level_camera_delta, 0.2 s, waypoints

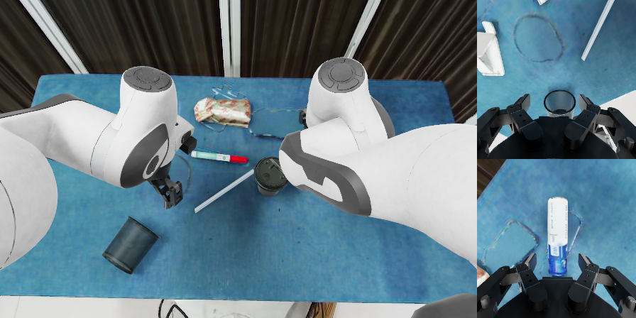R 203 751 355, 14 98 11, 62 0 -79, 74. L -186 728 225, -17 96 -23, 80 0 -61, 85. Camera 845, 0 92 39, 100 0 0

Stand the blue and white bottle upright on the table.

R500502500500500500501 L500500500500500500500
